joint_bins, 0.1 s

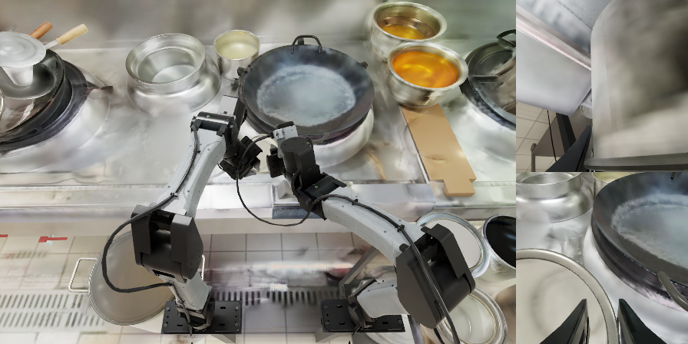R joints 34 82 54 4 15 5, 393 1 229, 88 28 -38, 31 -95 3, 24. L joints -14 96 92 -70 19 -56, 338 65 201, 18 -38 -91, 58 -70 41, 12. Camera -111 40 859, 56 2 -83, -1 -100 -3

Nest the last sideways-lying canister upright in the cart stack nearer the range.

128 128 128 128 128 128 53 128 128 128 128 128 128 0
